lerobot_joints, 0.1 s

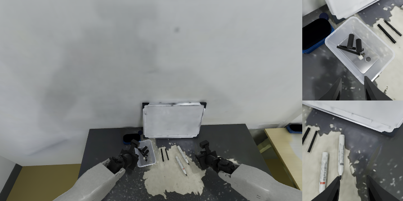R joints -15 -53 62 92 -57 -14 -15, 487 -224 148, 60 28 -75, 42 -91 0, 35. L joints 1 39 -42 -96 38 34 -10, 472 145 159, 53 -30 -79, -50 -87 0, 30. Torso joints -30. Base. Camera 161 62 1001, 65 0 -76, 1 -100 2
{"right_j1.pos": -14.6, "right_j2.pos": -52.6, "right_j3.pos": 61.8, "right_j4.pos": 92.5, "right_j5.pos": -57.0, "right_j6.pos": -14.3, "right_j7.pos": -15.3, "right_grip.pos": 39, "left_j1.pos": 1.3, "left_j2.pos": 39.2, "left_j3.pos": -42.0, "left_j4.pos": -96.3, "left_j5.pos": 38.3, "left_j6.pos": 33.5, "left_j7.pos": -9.6, "left_grip.pos": 33, "t1.pos": -30.0, "forward.pos": 0.0, "left.pos": 0.0, "turn_left.pos": 0.0}

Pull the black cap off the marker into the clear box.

{"done": true}
